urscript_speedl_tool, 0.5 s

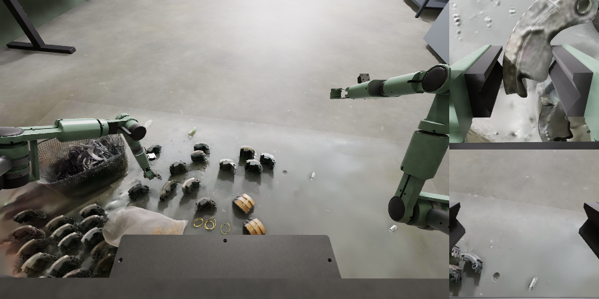R 421 461 628, -2 67 74, 100 1 1, 75. L -356 846 554, 0 100 0, 52 0 -85, 34. Base. Camera 928, 0 77 64, 100 0 0

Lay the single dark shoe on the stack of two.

speedl(in_tool([0.000, 0.000, 0.000, 0.00, 0.00, 0.00]), a=5) # right
rq_move(0) # right
speedl(in_tool([0.004, -0.010, -0.096, 0.01, 0.01, 0.01]), a=5) # left
rq_move(187) # left
set_base([0.000, 0.000, 0.000])
